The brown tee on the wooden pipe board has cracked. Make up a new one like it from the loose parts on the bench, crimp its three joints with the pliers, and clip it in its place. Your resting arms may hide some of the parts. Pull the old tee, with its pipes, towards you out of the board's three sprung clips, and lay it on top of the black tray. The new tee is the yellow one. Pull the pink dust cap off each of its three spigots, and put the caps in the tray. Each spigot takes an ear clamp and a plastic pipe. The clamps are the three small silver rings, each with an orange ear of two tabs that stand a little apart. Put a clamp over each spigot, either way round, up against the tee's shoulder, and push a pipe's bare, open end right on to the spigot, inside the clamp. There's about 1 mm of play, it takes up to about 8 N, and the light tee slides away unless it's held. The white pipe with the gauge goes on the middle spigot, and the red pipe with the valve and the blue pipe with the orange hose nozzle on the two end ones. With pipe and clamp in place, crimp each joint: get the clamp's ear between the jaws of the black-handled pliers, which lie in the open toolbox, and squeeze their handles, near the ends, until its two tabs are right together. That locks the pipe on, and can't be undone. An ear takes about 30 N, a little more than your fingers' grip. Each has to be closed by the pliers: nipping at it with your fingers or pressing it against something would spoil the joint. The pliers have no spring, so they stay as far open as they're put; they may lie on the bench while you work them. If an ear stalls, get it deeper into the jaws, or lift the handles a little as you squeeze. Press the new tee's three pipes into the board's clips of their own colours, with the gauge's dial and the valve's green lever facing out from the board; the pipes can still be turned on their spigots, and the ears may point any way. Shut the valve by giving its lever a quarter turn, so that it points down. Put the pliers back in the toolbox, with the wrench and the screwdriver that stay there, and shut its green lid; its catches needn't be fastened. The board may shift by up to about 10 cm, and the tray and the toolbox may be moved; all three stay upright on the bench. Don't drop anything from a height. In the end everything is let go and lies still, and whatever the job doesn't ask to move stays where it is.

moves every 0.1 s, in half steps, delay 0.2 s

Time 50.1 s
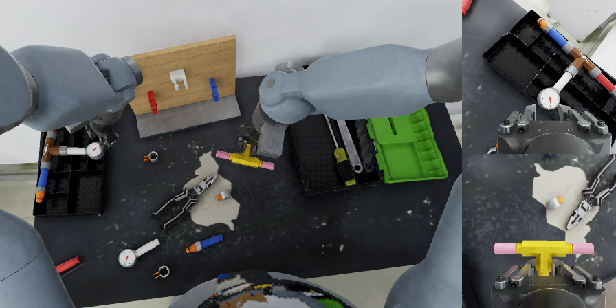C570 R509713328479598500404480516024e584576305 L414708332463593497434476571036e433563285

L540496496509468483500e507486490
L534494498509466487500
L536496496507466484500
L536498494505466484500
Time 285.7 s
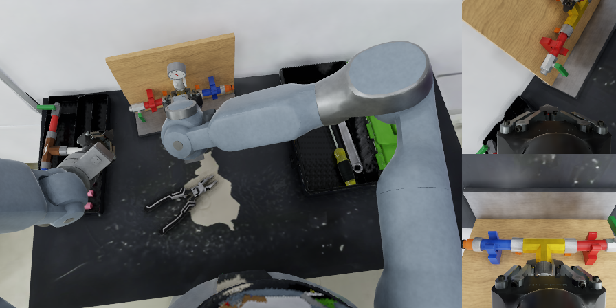C570 R466701369483568571403500477024e560611317 L422705340501568573564556447000e399568267

R500496508 L504500496
R500496508
R500496508
R500496508
R500496508
R500496508
R500496508
R500496508
R500496508
R500496508
R500496508502500500519 L500500500500500500540
R500496508502500500519 L500500500500500500540
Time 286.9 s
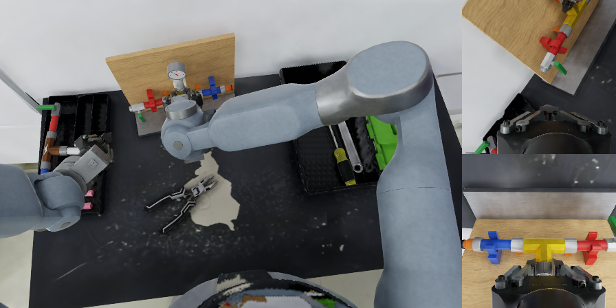C570 R466701369483568571403500477024e560611317 L422704339501568573564555447000e398567265

R500498506502500500516 L500500500500500500533
R500508494498500500505 L500500500500500500513
R500510492
R500510492
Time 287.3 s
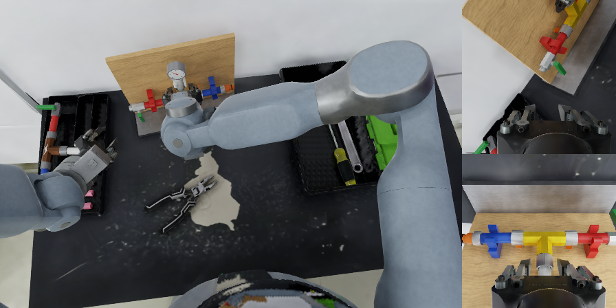C570 R466700371483566573403500477041e560611317 L422704339501568573564555447039e398567265

R500510492
R500510492
R506488472
R511468455
R507456452
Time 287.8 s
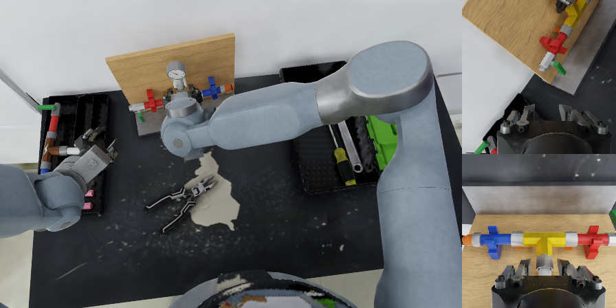C570 R467700369483567572403500478042e561610317 L422704339501568573564555447040e398567265

R504472468
R501474482
R503472488e510492499
R500468492e510492499
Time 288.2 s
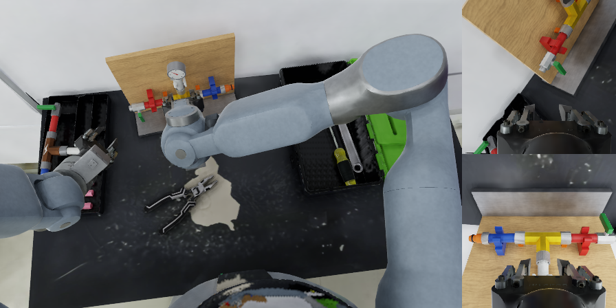C570 R468694363483567572403499477042e563607317 L422704339501568573564555447040e398567265

R503476490
R502480492
R502484494
R502488496
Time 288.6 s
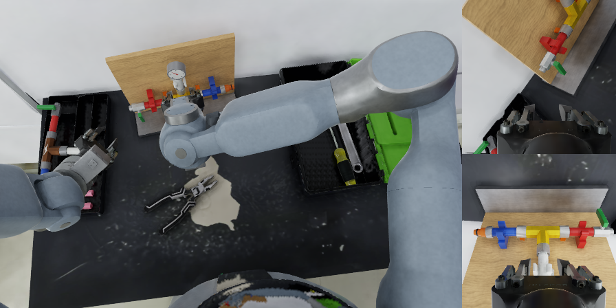C570 R468688361483567572403499477042e564605316 L422704339501568573564555447040e398567265

R502488496
R500488496
R502488496
R502490496
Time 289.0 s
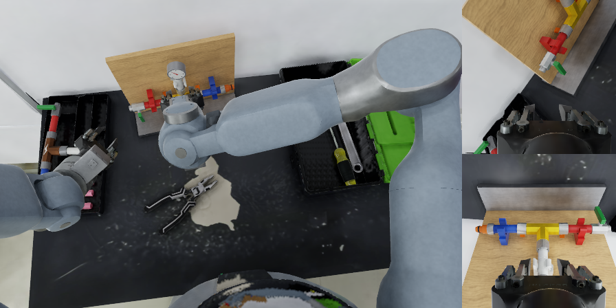C570 R468686360482567572403499477042e565603316 L422704339501568573564555447040e398567265

R502494498
Re496488498
Re496488498
hold
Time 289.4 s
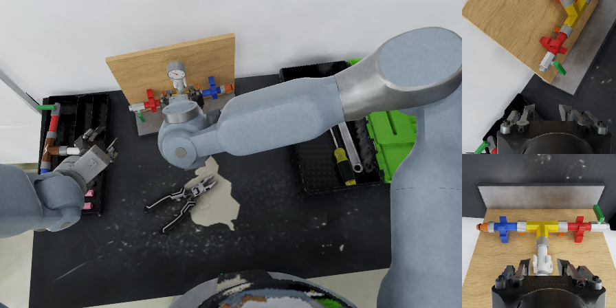C570 R468684360483567572403499477042e565602316 L422704339501568573564555447040e398567265

R498502496
R498502496
hold
R502504496498500500500e500500500
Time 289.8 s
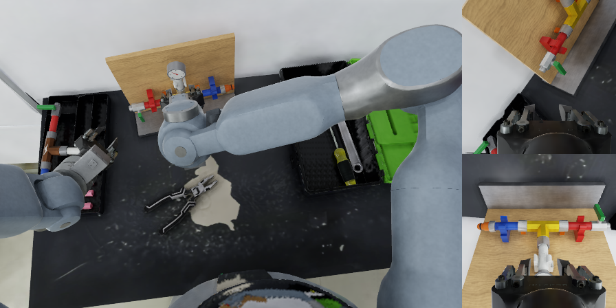C570 R468684360483567572403499477042e565601316 L422704339501568573564555447040e398567265

R506514492494504500500e500500500
R513528489488508501500e500502500
R519542483480512503500e502504500
R526552476474516504500e506506500
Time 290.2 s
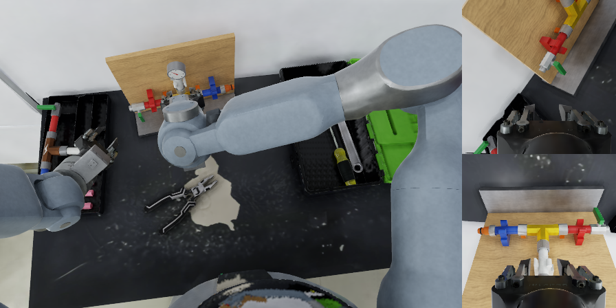C570 R469687358484570569402498480042e565601316 L422704339501568573564555447040e398567265

R530558472472520504500e506508500
R530562464468524504500e504510500
R531564456464528506500e506510500
R529562452463530508500e508510500
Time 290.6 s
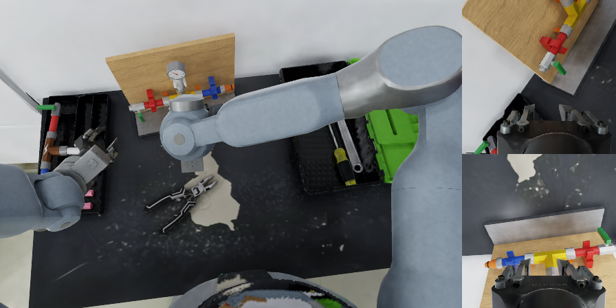C570 R474699351490583554400492494042e566602316 L422704339501568573564555447040e398567265

R527558448461534508500e508510500
R522554441459536507500e508512500
R516546441461538510500e508512500
R514542439461538510500e510512501
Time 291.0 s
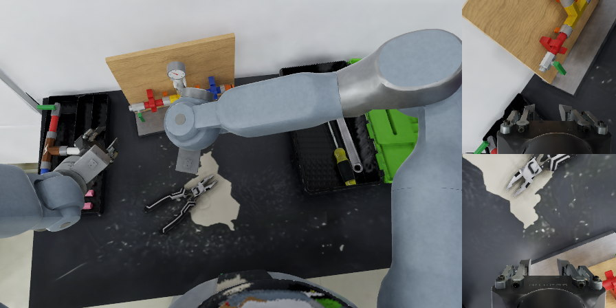C570 R479710338495595529403488521042e567604316 L422704339501568573564555447040e398567265

R510534440461538508500e508512500
R503526444464540506500e506512500
R499520450466540506500e506512500
R495514454466538506500e508510500
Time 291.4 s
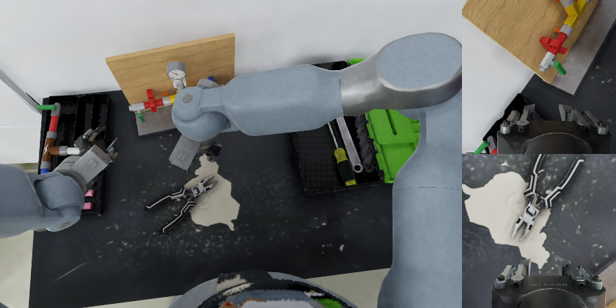C570 R480717324493600503414493550042e568606316 L422704339501568573564555447040e398567265

R494508462470536504500e508510500
R490504467474532504500e506510500
R490502471476528503500e506508500
R493502478480526501500e504508500
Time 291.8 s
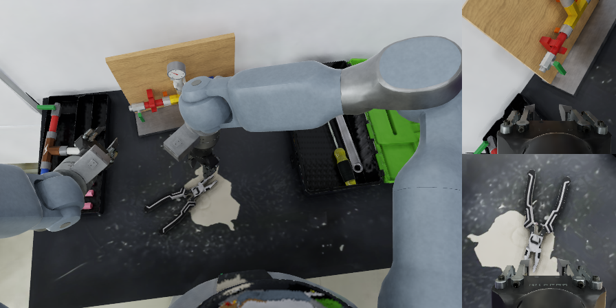C570 R478718315488598484428502569042e569608316 L422704339501568573564555447040e398567265

R493500486484520501500e504506500
R495500490488514501500e504504500
R498502496494510502500e504504500
Re504502500
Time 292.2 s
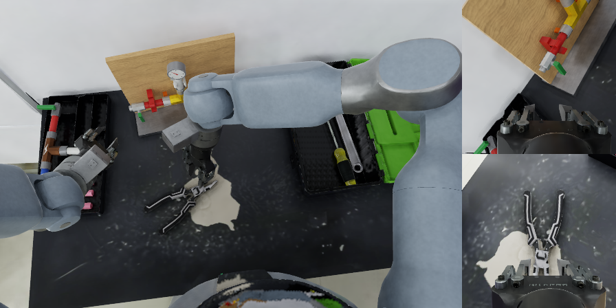C570 R476718310483595473439512579042e570609316 L422704339501568573564555447040e398567265

R504502500
hold
hold
hold
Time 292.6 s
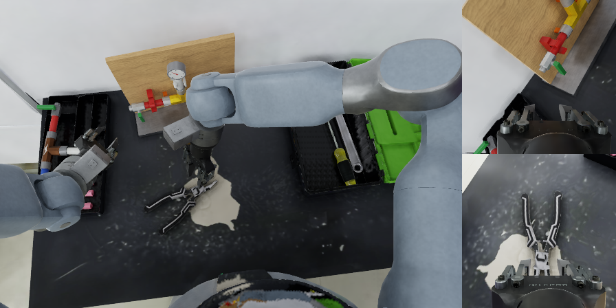C570 R475718310482594472442513580042e569610316 L422704339501568573564555447040e398567265

R499524492
R495542486498498498500
R495548482
R493536488
R496522494
R496518494
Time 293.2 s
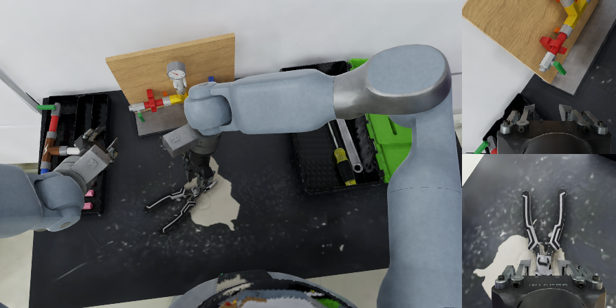C570 R475725307483594471441514580042e567613317 L422704339501568573564555447040e398567265

R494518496e486498501
R496520494e486496501
R498514496
R496510500
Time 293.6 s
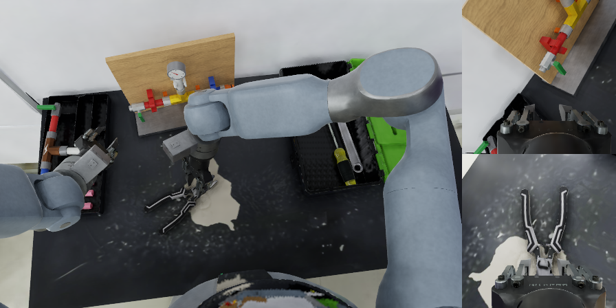C570 R474730305483594471441514580042e566615317 L422704339501568573564555447040e398567265

R496510498
R496512496
R496512496
R498510496
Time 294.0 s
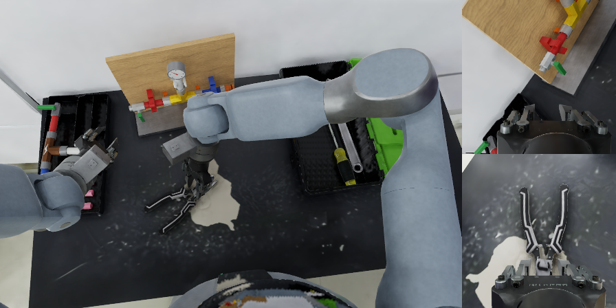C570 R474731305483594471442514580042e564615317 L422704339501568573564555447040e398567265

R498506498
hold
hold
hold
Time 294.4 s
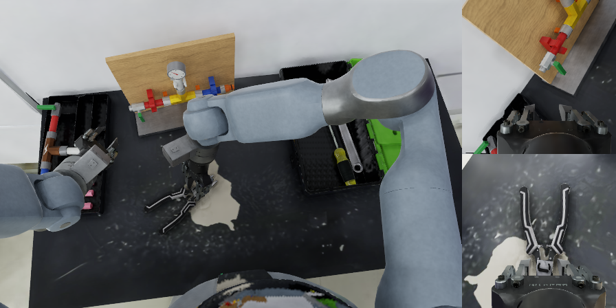C570 R473732305483594471442514580042e564616317 L422704339501568573564555447040e398567265

R498502500500500500460
R500502500500500500460
R500500498500500500468
R500500498500500500472
R500500498500500500472
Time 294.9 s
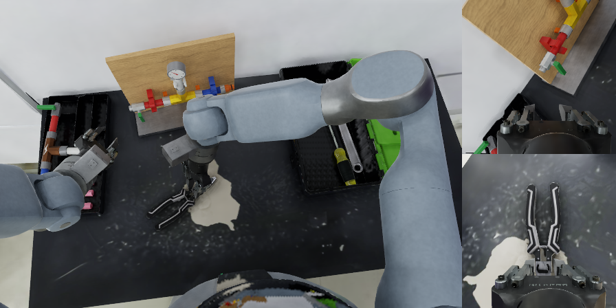C570 R473732305483594471442514580029e564616317 L422704339501568573564555447040e398567265

R500500498500500500472
R502452500
R506404500500504498490
R511400513504520494490
R521428519507530490490
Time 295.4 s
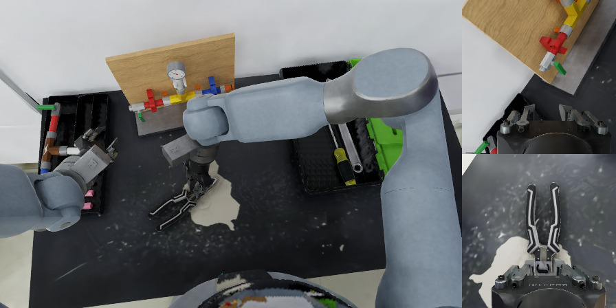C570 R475728304484594471443515580029e565613317 L422704339501568573564555447040e398567265

R533462514507534488490e519434491
R529474516509536491490e487394485
R537480522511534489490
R539482522509534489490
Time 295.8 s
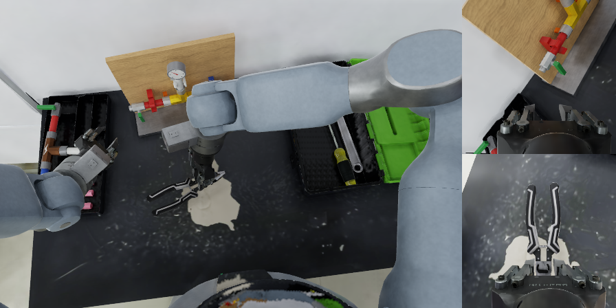C570 R480715308485597479467515593029e569598315 L422704339501568573564555447040e398567265

R537480520509536489490e472406472
R537480520511534489490e472412470
R537480522511534491490
R537482520510536493490
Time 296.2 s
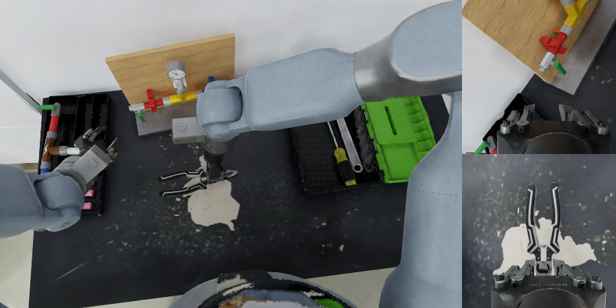C570 R486713311488598487491512599028e566582311 L422704339501568573564555447040e398567265

R535482518510538495490e498450474
R535480518510536495490e492446471
R535482522510536497490
R535482522510536497490
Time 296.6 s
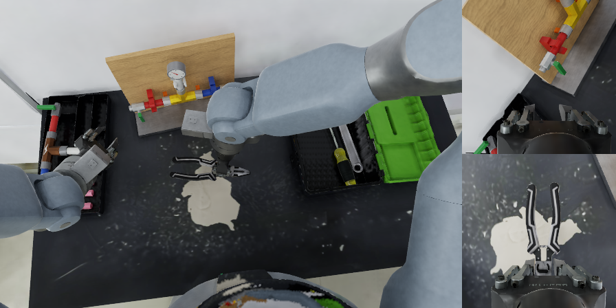C570 R495709316492600498522504597028e565570306 L422704339501568573564555447040e398567265

R537482522510538499490e500458474
R535482522512538501490e498458472
R542482527512536499490
R545484523510536501490
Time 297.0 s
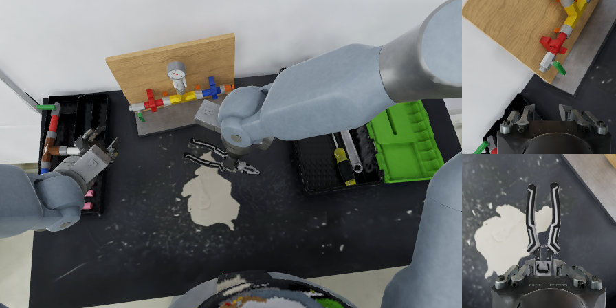C570 R501707320493600506545498589028e565564302 L422704339501568573564555447040e398567265

R544484529512538503490
R546486529512538503490
R552488529512538505490e563506494
R556488534512538507490e576516495
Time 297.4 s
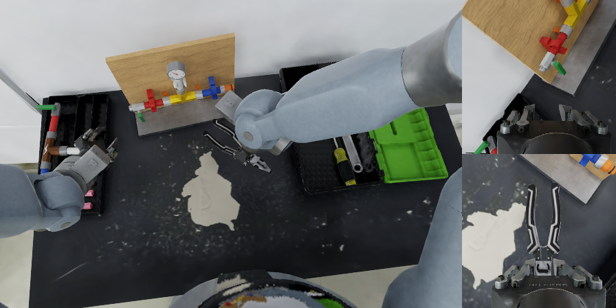C570 R512704325497599516570491571028e571560298 L422704339501568573564555447040e398567265

R556492532507536508490
R558496534507534508490
R544496529508524506490
R542496529506520506490e563522490
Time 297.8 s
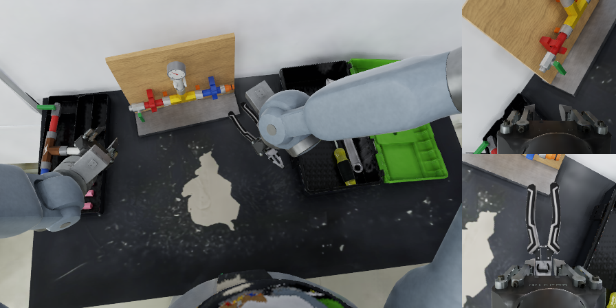C570 R522703331497597522585490552028e582562297 L422704339501568573564555447040e398567265

R550498533505522508490e575530487
R558500538505526508490
R558502538505522508490
R562504542505520508490e568528476
